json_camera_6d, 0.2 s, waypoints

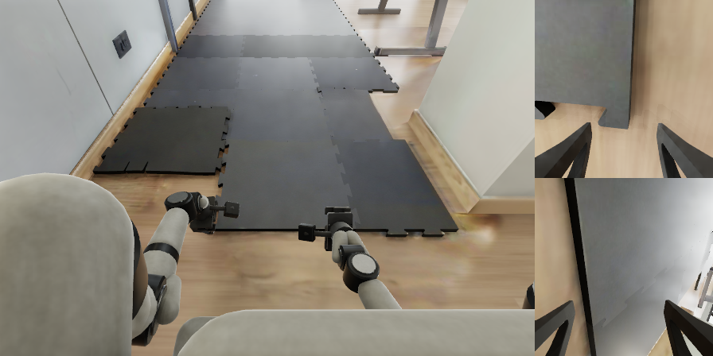R 192 133 785, 0 -11 99, -1 -99 -11, 74. L -182 151 852, 10 58 81, 2 81 -59, 51. Base. Camera 753, 0 -70 -71
{"right": {"position": [0.192, 0.133, 0.785], "rotation": [-1.000, 0.010, 0.004, -0.011, -0.994, -0.110], "gripper": 0.074}, "left": {"position": [-0.182, 0.151, 0.852], "rotation": [0.995, -0.068, -0.069, 0.015, 0.811, -0.585], "gripper": 0.051}, "base": [0.000, 0.000, 0.000]}

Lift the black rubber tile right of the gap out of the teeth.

{"right": {"position": [0.192, 0.133, 0.784], "rotation": [-1.000, 0.010, 0.004, -0.011, -0.994, -0.108], "gripper": 0.074}, "left": {"position": [-0.183, 0.158, 0.860], "rotation": [0.995, -0.069, -0.069, 0.015, 0.809, -0.588], "gripper": 0.052}, "base": [0.000, 0.000, 0.000]}
